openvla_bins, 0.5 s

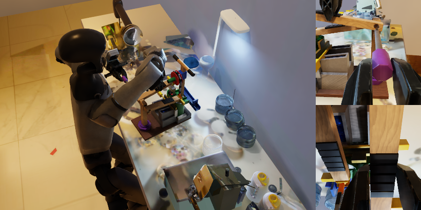R 3 -70 1206, 14 57 81, -51 -66 55, 22. L -140 -109 1273, 52 61 -60, -86 38 -35, 16. Camera 1028, 0 -67 -75

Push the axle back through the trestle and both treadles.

128 128 128 129 128 128 0 128 128 128 128 128 128 0
